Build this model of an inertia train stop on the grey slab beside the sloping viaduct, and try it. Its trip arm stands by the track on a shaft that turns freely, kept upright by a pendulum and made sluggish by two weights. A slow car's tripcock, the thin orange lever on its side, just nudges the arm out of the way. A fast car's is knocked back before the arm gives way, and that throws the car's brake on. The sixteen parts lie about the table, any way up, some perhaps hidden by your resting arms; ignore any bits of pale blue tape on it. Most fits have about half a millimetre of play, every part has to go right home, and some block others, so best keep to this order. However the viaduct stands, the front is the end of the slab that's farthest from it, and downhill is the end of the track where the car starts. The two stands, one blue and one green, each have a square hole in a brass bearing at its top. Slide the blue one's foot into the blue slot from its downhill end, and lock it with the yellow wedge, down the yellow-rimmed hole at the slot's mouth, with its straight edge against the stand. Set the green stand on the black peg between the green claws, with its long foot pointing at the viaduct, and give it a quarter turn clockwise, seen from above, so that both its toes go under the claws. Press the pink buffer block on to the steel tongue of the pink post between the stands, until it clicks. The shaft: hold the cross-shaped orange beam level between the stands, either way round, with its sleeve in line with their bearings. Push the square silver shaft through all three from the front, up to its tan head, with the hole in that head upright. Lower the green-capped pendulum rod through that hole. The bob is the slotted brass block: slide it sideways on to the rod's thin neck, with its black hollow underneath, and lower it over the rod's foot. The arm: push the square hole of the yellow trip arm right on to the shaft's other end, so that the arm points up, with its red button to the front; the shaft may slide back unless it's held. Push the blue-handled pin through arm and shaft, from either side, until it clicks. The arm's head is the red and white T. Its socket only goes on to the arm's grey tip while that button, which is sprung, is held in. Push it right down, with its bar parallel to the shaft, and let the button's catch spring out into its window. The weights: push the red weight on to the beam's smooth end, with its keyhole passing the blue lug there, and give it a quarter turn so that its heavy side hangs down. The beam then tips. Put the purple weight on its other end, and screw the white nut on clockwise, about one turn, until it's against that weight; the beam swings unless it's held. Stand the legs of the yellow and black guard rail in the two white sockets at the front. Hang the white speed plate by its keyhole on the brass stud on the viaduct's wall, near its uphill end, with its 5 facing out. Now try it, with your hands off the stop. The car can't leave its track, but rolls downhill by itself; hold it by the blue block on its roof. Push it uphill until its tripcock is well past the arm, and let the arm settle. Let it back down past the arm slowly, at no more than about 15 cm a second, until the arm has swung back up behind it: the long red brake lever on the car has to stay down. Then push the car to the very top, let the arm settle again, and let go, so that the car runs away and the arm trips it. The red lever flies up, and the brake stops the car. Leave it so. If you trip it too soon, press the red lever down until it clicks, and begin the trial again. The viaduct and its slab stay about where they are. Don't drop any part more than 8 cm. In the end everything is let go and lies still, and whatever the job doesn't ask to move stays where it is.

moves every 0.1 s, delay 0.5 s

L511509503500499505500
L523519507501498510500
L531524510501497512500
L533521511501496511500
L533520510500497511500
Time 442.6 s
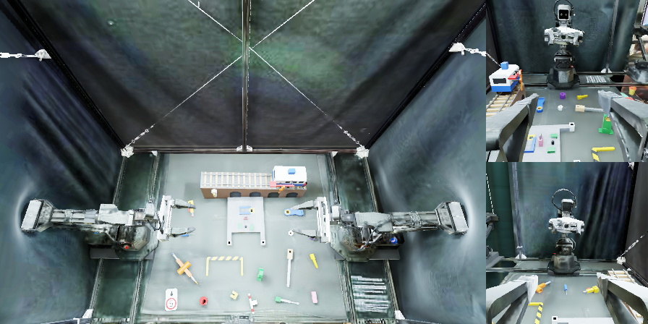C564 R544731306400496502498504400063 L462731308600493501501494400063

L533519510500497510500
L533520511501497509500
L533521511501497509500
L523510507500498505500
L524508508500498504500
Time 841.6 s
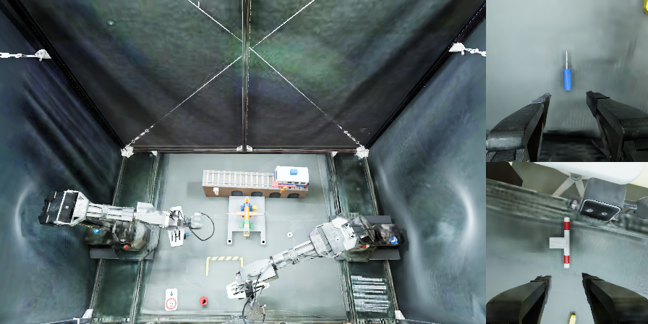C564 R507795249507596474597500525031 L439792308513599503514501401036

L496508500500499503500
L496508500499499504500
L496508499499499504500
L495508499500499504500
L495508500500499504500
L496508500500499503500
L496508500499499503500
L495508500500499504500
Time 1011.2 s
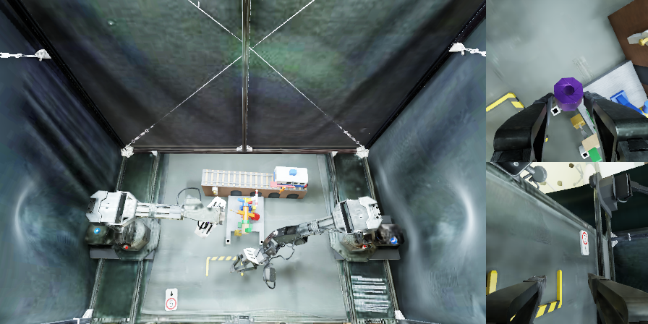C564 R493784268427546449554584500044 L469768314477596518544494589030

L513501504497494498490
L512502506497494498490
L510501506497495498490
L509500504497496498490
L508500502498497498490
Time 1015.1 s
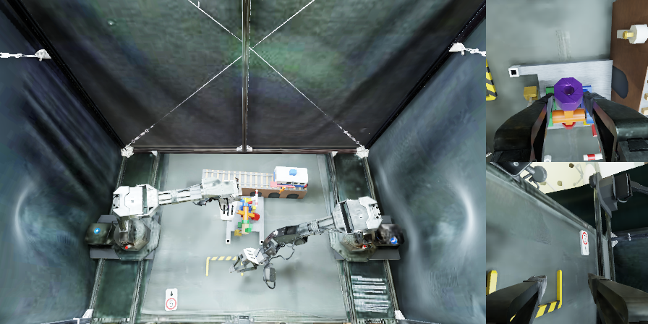C564 R493784268427546449554584500044 L485770326482598500504500600030

L499506500
L499506499
L499506499
L499506499
L499506499
L499506500
L499504499
L499503499
L499503499
L499503500
L499503500
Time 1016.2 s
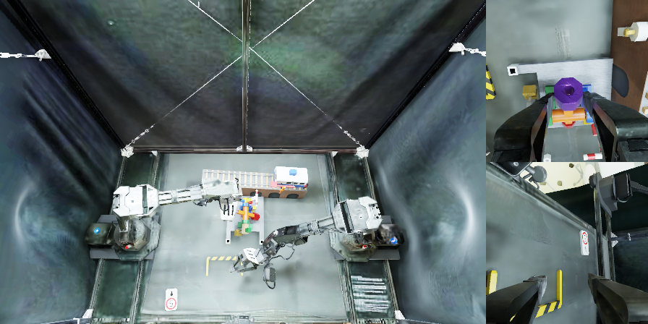C564 R493784268427546449554584500044 L485771326483599500504500600030

L499503499
L499502499
hold
L499502499
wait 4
L501501499
L502502499
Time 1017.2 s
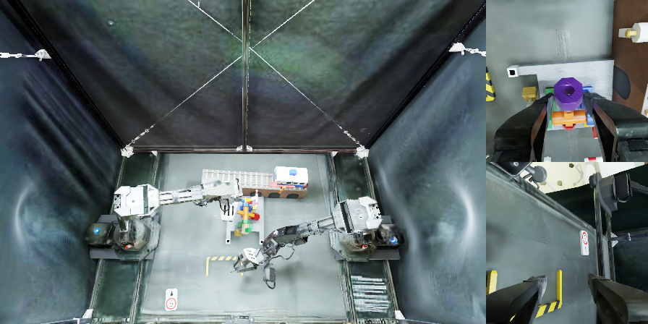C564 R493784268427546449554584500044 L485772326482598500504501600030

L503503499
L503503499
L503501499
L502499499
L502499499
L502499499
L502499499
L502499499
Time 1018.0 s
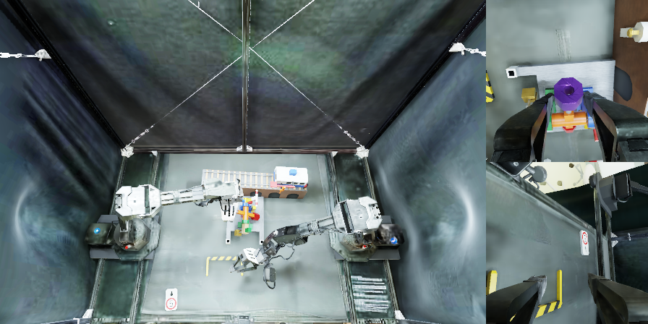C564 R493784268427546449554584500044 L485773326481598500504501600030

L502498499
L502498499
L502498499
L502498499
L502498499
L502498499
L502498499
L502498500
L502498500
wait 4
L501502500
L503504500
L504505499499500499490
L506505499
L505505500
L505506500
L504504500
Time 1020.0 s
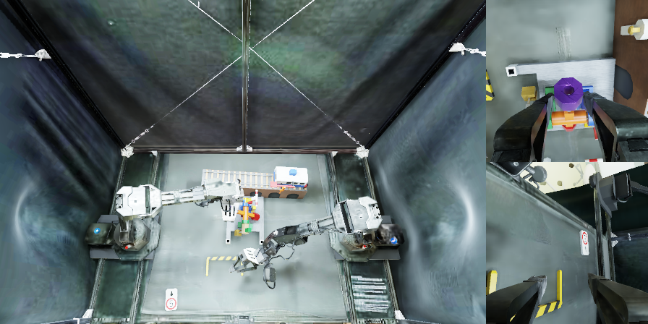C564 R493784268427546449554584500044 L486773326481598500503501600030

L502502500
hold
hold
hold
L504504499500499498490
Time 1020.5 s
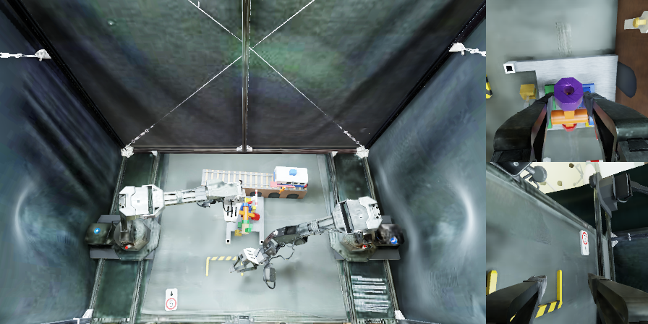C564 R493784268427546449554584500044 L488776326482598499503501600030

L507506499500499497490
L505506499
L504506499500500499490
L504506500500500498490
L505506500
L505506500
L505507499
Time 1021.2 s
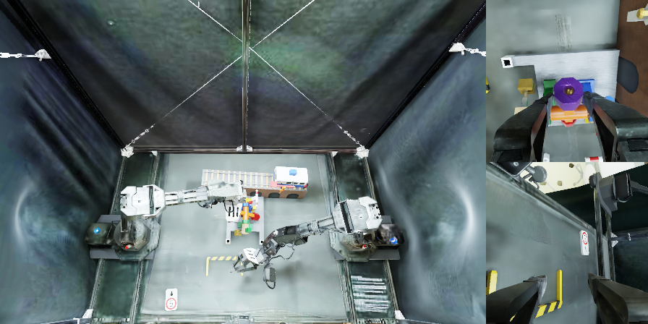C564 R493784268427546449554584500044 L490777326485599499503501600030

L503504499
hold
hold
hold
hold
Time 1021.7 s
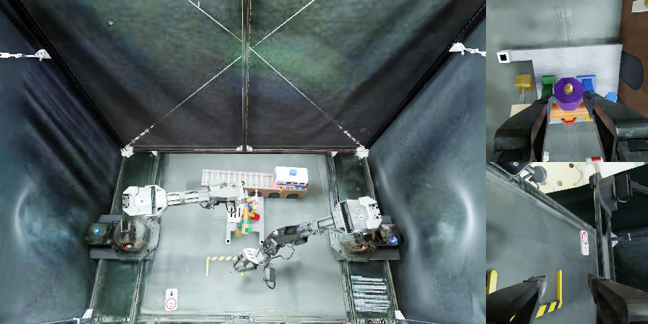C564 R493784268427546449554584500044 L492779326487599499503501600030

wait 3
L499503499500500493490
L497505500500500486490
L495507500499500481490
L495508501498500480490
L496508501498500480490
L496509501499500480490
L497509501499500480490
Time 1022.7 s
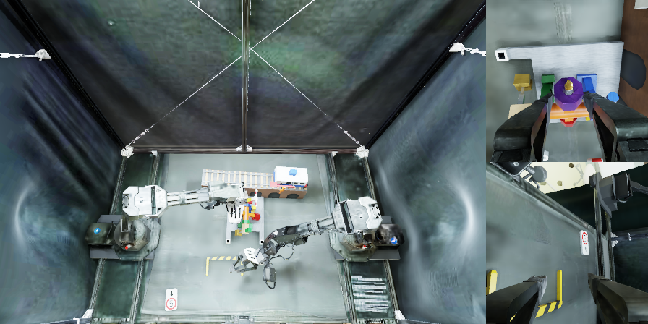C564 R493784268427546449554584500044 L493780325491600500503501600030

L498508500499499481490
L499506501499499486490
L499506500499499486490
L499506501499499485490
L500505501499499487490
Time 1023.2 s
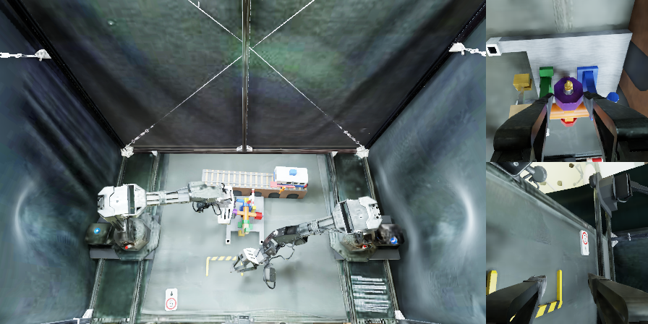C564 R493784268427546449554584500044 L491784326520598499503500600030

L500503501500499492490
L500501500500499496490
hold
hold
hold
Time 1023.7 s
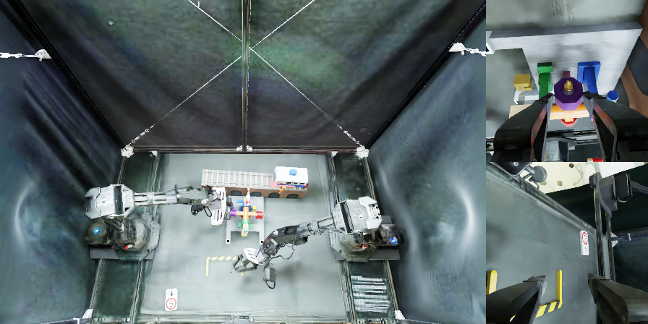C564 R493784268427546449554584500044 L490787326540591498504500600030

L500500500500500499516
L500500501500500499516
L499500501500500499511
L498501501
L497501502
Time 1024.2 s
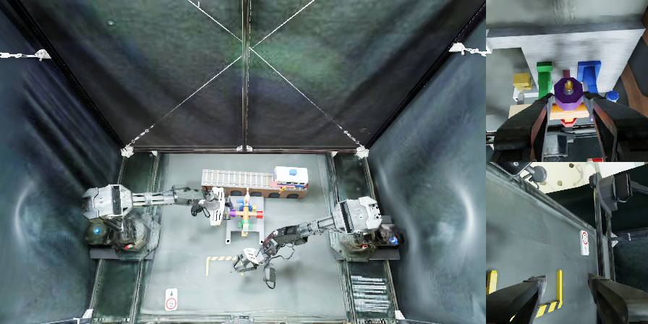C564 R493784268427546449554584500044 L490787325544590498503500600030

L497501501
L497501502
R508500507506503498500 L493494501
R516500515511505496500 L490486501
R522501518516507495500 L486481501
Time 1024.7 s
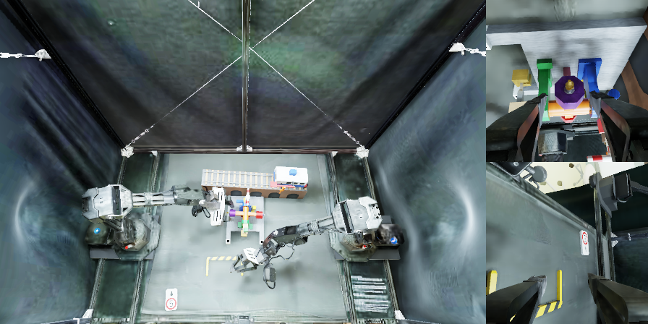C564 R493784268427546449554584500044 L491787325546589498503501600044

R524503515518507494500 L484480502
R526506513519507493500 L488488503
R527507515520507492500 L493495504
R530507515519506490500 L496501505
R532507516519506489500 L496502505
R534507517519505488500 L496502505
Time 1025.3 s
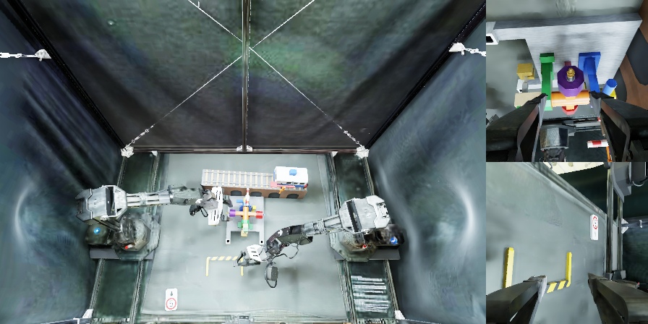C564 R497787274427557462559581507044 L489782324546589498504500600044

R536506517518504488500 L496502505
R540505517517504487500 L496502505
R541505516517504486500 L497501505
R528502510512502491500 L496502505
R529501509511501491500 L496502505
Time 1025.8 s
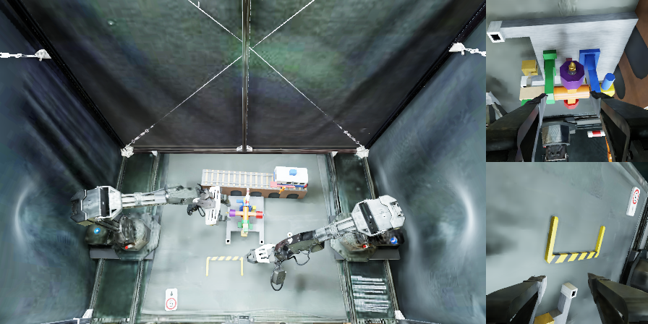C564 R509791282433574490571567522044 L488779324546589498504500600044

R535502512513500488500 L496502505
R529501509511500490500 L496502505
R531500510511500489500 L496502505
R536500512512500487500 L496502505
R531500510510500489500 L497502504
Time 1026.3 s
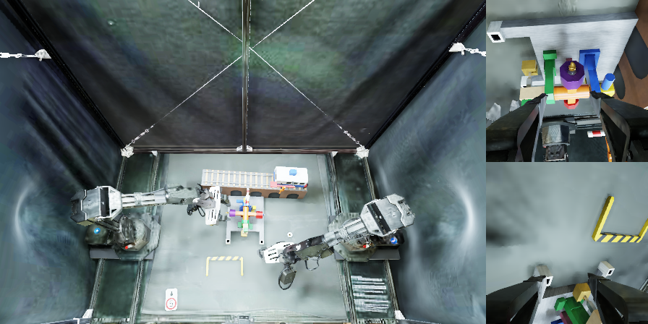C564 R522793289448584512583547530044 L488779324546589498504500600044

R531500509510499489500 L497503503
R532500510510499489500 L498502501
R532500510510499488500 L498502501
R521499507506498492500 L498502501
R518502507505498493500 L498502501
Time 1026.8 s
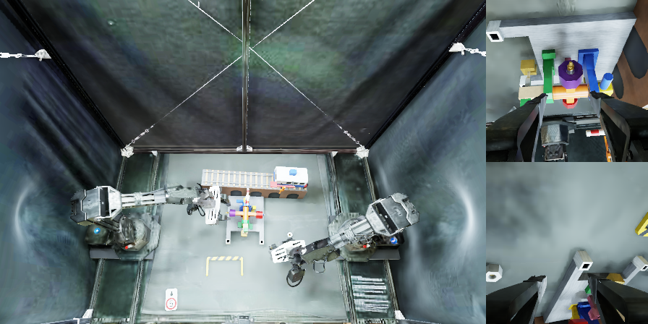C564 R535794294463589528590527533044 L487779325546589498504500600044

R516502507505498494500
R516503507505498494500
R515503506505498494500
R513502505504498495500
R512502505504498495500
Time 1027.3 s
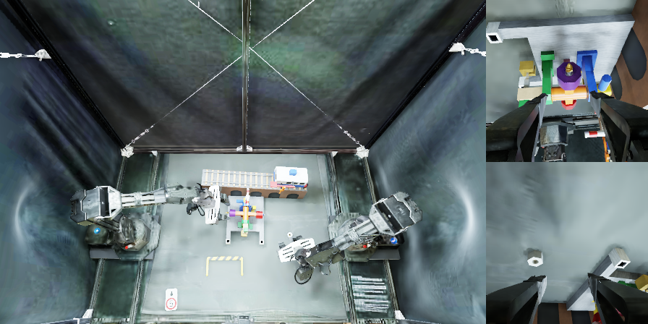C564 R546794298476589538593511534044 L487779325546589498503500600044

R511502505504498495500
R511503505504498495500
R511503504504497495500
R508502502503497496500
R507503501502497497500
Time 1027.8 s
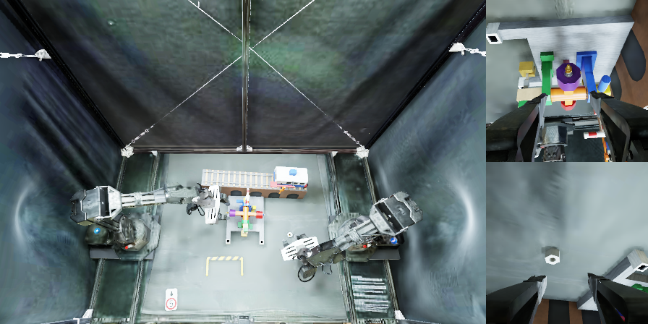C564 R550795301481589542594504534044 L487779325546589498503500600044

R505502501502498498500
R505502501502498498500
R504502501502497498500
R503502501502497498500
R504502501502498498500
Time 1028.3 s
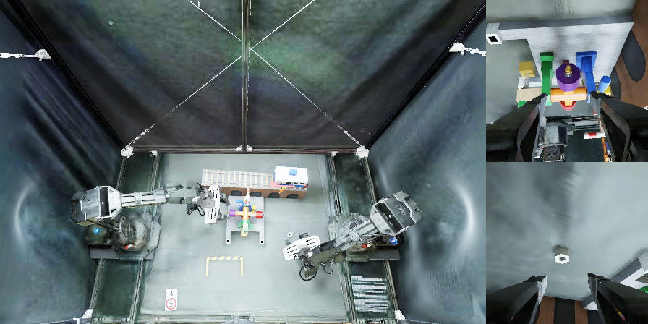C564 R553796302484588545594499534044 L487779325546589498503500600044

R504501501502498498500
R504501501502498498500
R504502501502498498500
R503502501502497498500
R503501501502497498500
R504501501501498498500
R504502501502498498500
R502509505502498498500
R501515509502498498500
R501517511502498498500
R502516511
R502514509
R503512509
R504511508502499498500
R503508507
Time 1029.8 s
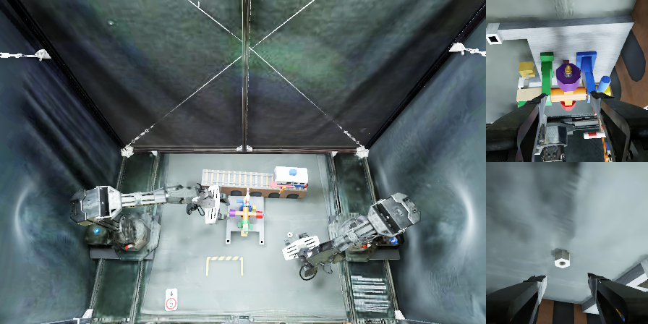C564 R553798303484588545594499535044 L487779325546589498503500600044

R504508507502499497500
R504509508501499498500
R504509507
R504507505
R504504504502499497500
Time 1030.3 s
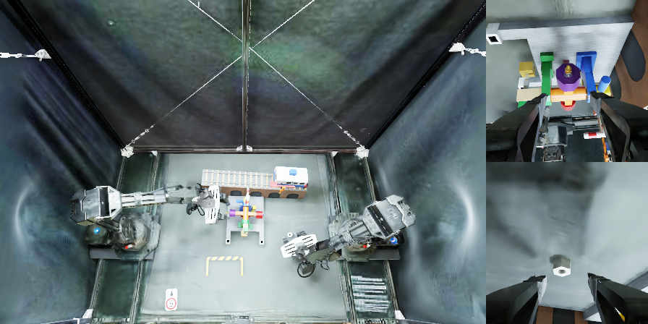C564 R552803305484588545594499535044 L487779325546589498503500600044

R505503504502499497500
R504502504502499498500
R503502503502498498500
R503502504502499498500
R504502504
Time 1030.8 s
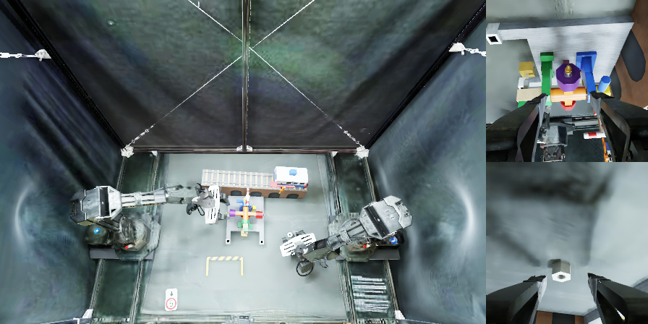C564 R551805306484588544594499535044 L487779325546589498503500600044

R504502504502499498500
R504501503
R504501503502499498500
R504501503
R503501503
R503501503
R503501503
R504502504
R506503505
R506503505
R505502505
R505502505
R505502504
R505502504
R505502504
R505502504
